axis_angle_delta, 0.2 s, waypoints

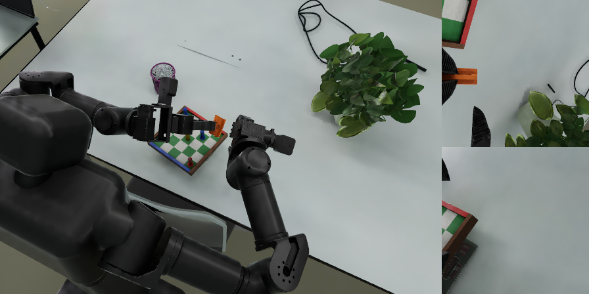R 465 -233 163, 39 40 -83, -87 -13 -48, 70. L 450 -157 188, 63 -51 -58, -15 -82 55, 5. Camera -166 -492 1236, 46 23 -86, 44 -90 0

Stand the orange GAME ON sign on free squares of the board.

right position: 0.0 0.0 0.0; rotation: 0.42 -0.38 -0.82 0.1; gripper: 7.0
left position: -1.1 2.8 0.0; rotation: 0.80 0.59 0.08 6.6; gripper: 0.0
